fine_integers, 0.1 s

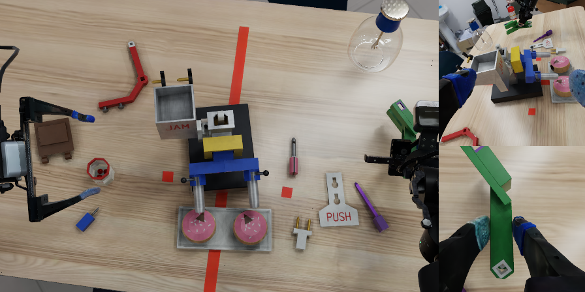R 379 -316 68, 59 -8 -80, 1 -99 10, 21. L 251 172 234, 25 -96 -14, -93 -20 -30, 91. Camera 60 -25 895, 32 4 -95, 12 -99 0
37908,-31594,6773,28918,614,9525,2052,25055,17224,23416,13615,-14414,15159,9086

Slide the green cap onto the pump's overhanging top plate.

37254,-28359,8019,30408,-452,9246,679,25056,17205,23419,13619,-14422,15155,9104
